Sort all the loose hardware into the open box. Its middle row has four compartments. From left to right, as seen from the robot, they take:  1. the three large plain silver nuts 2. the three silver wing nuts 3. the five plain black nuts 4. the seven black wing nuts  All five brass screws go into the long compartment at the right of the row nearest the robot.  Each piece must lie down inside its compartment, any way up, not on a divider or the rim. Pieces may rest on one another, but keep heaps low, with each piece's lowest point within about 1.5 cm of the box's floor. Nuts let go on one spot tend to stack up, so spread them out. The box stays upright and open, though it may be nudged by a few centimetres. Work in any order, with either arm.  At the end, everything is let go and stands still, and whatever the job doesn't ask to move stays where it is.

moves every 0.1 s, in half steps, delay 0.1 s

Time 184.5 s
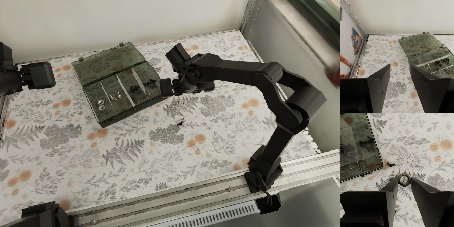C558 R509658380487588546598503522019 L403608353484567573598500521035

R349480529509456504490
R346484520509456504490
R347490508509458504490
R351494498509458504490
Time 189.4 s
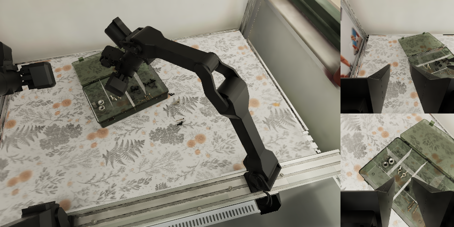C558 R455644379448583519530497595029 L403608353484567573598500521035

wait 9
R506504501500500498500
R524514511502494492500
R548526525503488486500
R574538535504484482500
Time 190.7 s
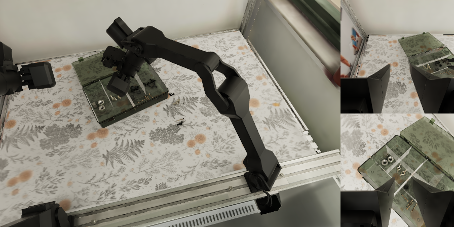C558 R458645380450584518527496596029 L403608353484567573598500521035

R590544536502480480500
R603546535500476480500
R610548530498474481500
R611546524496472483500
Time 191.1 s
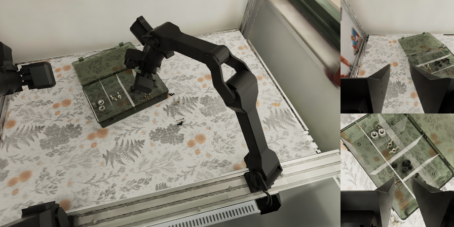C558 R477654387458590511512493599029 L403608353484567573598500521035

R607542515495474485500
R596534509494476489500
R580528501493478492500
R562520499495484497500
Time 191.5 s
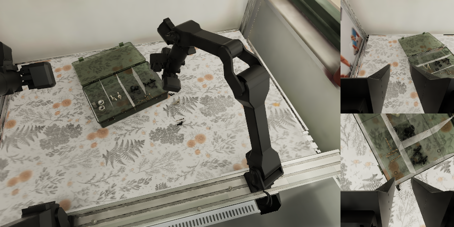C558 R498661390465594500494497600029 L403608353484567573598500521035

R537512498498490498500
R515504499
hold
hold
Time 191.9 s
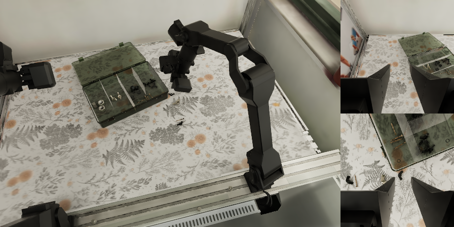C558 R504663389466594496488499599029 L403608353484567573598500521035

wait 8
R500510500
R500520502
R500528502
R500528500
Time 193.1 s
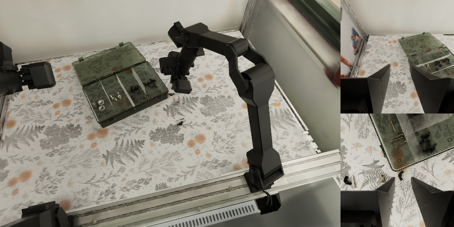C558 R504665389466594497488499599029 L403608353484567573598500521035

R498528500
R500528502
R498528502
R500528500
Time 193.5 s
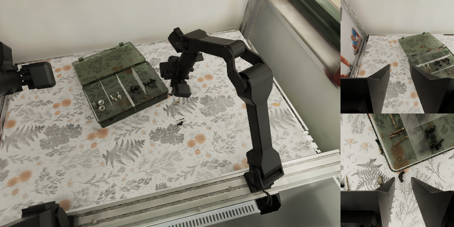C558 R504671389466594497488499599029 L403608353484567573598500521035

R500530500
R500528502
R500520500
R500512500
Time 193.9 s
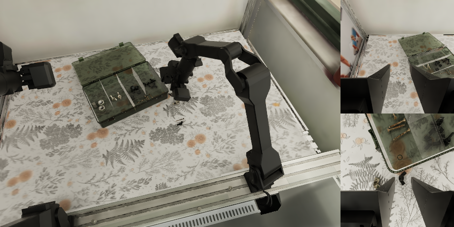C558 R504676389466594496488499599029 L403608353484567573598500521035

R498504502
R500504500
R500500502500500502472
R500502500500500500472
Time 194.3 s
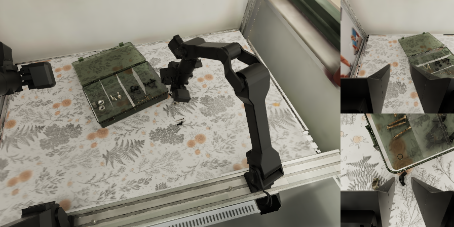C558 R504677389466594496487499599021 L403608353484567573598500521035

R498502502500500500487
R500500500500500500491
R500500500500500500491
R500502500500500500491
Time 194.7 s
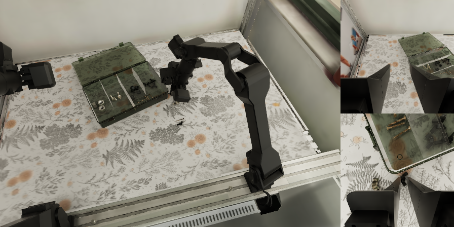C558 R504677389466594497488499599010 L403608353484567573598500521035

R502480500
R506456501
R504440501
R502434498
R500436500
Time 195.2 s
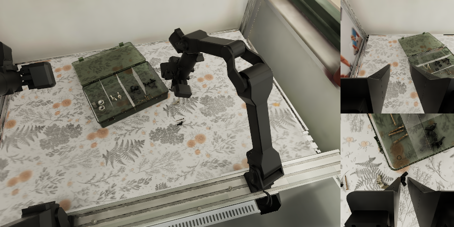C558 R505669389466594496488500599010 L403608353484567573598500521035

R500436500
R500460498
R500484500
hold
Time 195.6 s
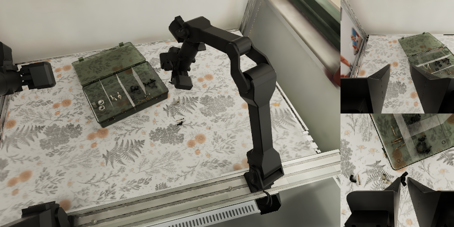C558 R504659389466594496488499599010 L403608353484567573598500521035

hold
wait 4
R486500509505500497491
R446502533520498492491
R398500554537496488491
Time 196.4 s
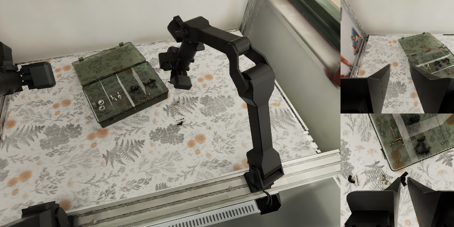C558 R502660391467594499487496599010 L403608353484567573598500521035

R369498556546500487491
R370494542542502493491
R411494524529502498491
R463496510513500499491
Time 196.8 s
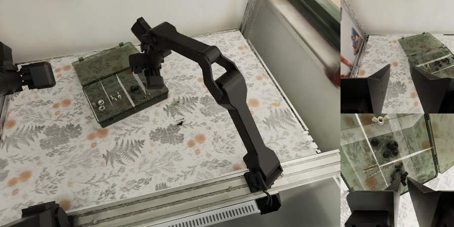C558 R479660400474593525484470594010 L403608353484567573598500521035

R495500505
hold
hold
hold
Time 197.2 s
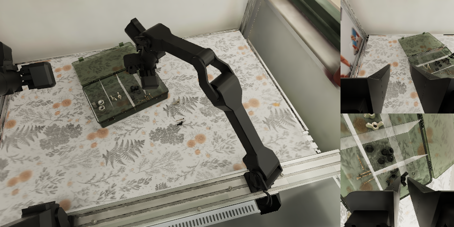C558 R476660401475593528484467593010 L403608353484567573598500521035

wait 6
R498512500
R498522500
R498528498
R498528500
R498528500
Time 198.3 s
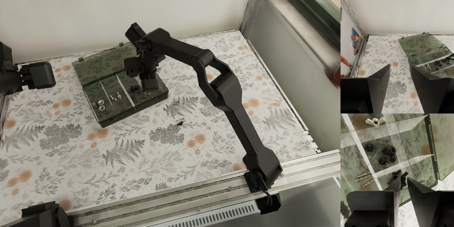C558 R476664401475593528484468593010 L403608353484567573598500521035

R498528500
R500518500
R498508500
R500502500
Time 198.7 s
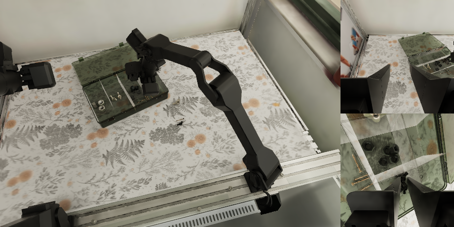C558 R476669401475593528484468593010 L403608353484567573598500521035

R498500500500500502514
R500502500500500500509
R498500498500500500508
R500500500500500500495
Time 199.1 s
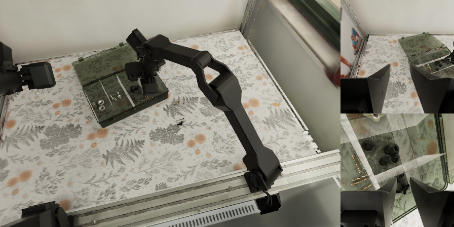C558 R476669401475593528484467593018 L403608353484567573598500521035

R500502498500500500506
hold
hold
hold
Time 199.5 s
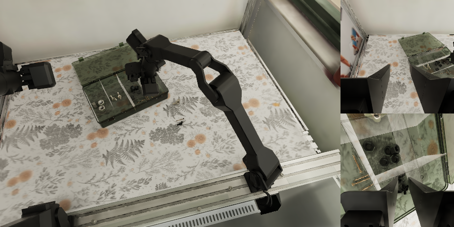C558 R476669401474593528484467593018 L403608353484567573598500521035

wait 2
R502484500
R504472501
R513456497
R522450494
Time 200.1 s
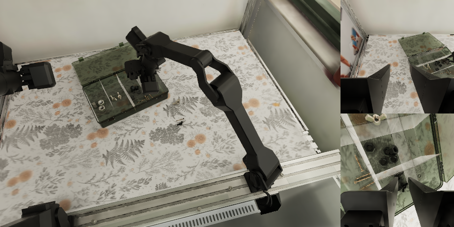C558 R476666401474593528484467593018 L403608353484567573598500521035

R534450483494494499500
R542448474490488498500
R546448467486482497500
R546452465485482495500
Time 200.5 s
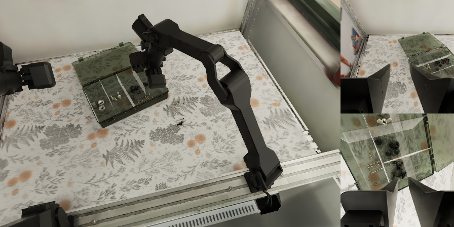C558 R483655397474594523480472594018 L403608353484567573598500521035

R546450467486484497514
R546450467486484497514
R527470479490490498505
R508488493
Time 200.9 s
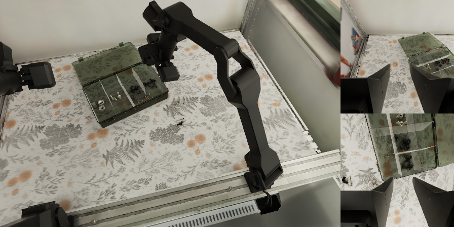C558 R493644391474596510468482593031 L403608353484567573598500521035

hold
hold
hold
hold
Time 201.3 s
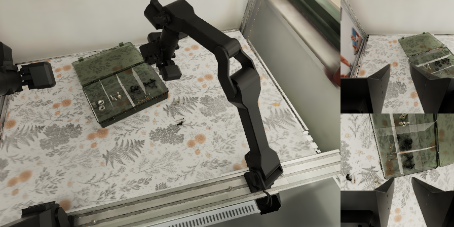C558 R492644391474596509468482593031 L403608353484567573598500521035

R504506499
R516524491497494497500
R532544486491488496500
R543562479485482495500
R551568470483480494500
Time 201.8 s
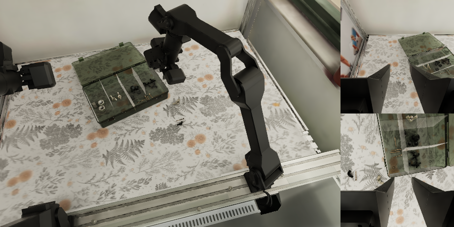C558 R497650389475597504463487592031 L403608353484567573598500521035

R553570462484482497500
R552564460486484499500
R542550466488486499500
R527530477492490500500
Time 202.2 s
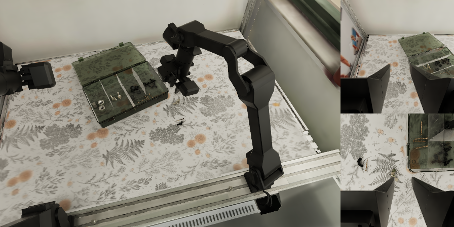C558 R507662381477597490453498588031 L403608353484567573598500521035

R512510490
R502502498
hold
hold
